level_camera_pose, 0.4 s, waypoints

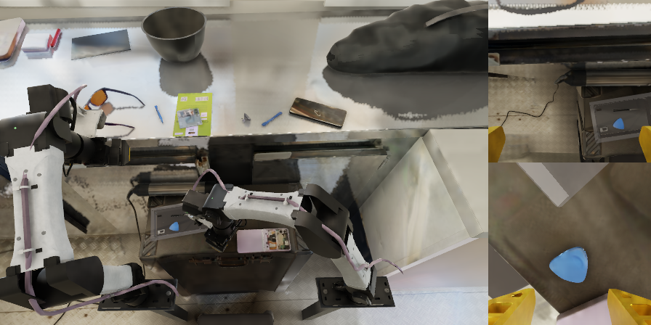R -55 824 282, 0 100 0, 51 0 86, 51. L -353 554 395, -3 89 45, 100 1 3, 94. Camera 859, 0 83 56, 100 -1 0
R486706321500600500551500586051 L412639349497589545600501503094

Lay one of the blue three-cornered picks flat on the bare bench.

R484710321498600501553500585050
